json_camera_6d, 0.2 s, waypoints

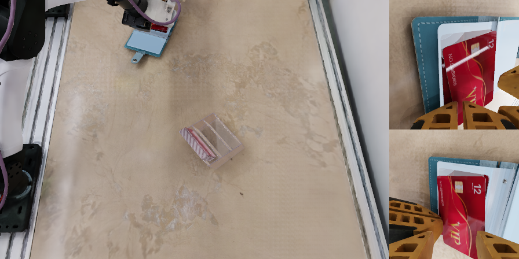R -126 -311 943, 21 1 98, -23 97 4, 34. L -124 -339 981, -19 91 38, -21 34 -92, 0. Camera 753, 1 -44 -90
{"right": {"position": [-0.126, -0.311, 0.943], "rotation": [0.950, 0.229, -0.211, -0.226, 0.973, 0.038], "gripper": 0.034}, "left": {"position": [-0.124, -0.339, 0.981], "rotation": [0.960, 0.254, -0.121, -0.205, 0.338, -0.919], "gripper": 0.000}}

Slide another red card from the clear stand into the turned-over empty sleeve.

{"right": {"position": [-0.145, -0.293, 0.945], "rotation": [0.960, 0.228, -0.163, -0.240, 0.969, -0.056], "gripper": 0.034}, "left": {"position": [-0.124, -0.341, 0.979], "rotation": [0.960, 0.255, -0.117, -0.202, 0.340, -0.918], "gripper": 0.000}}
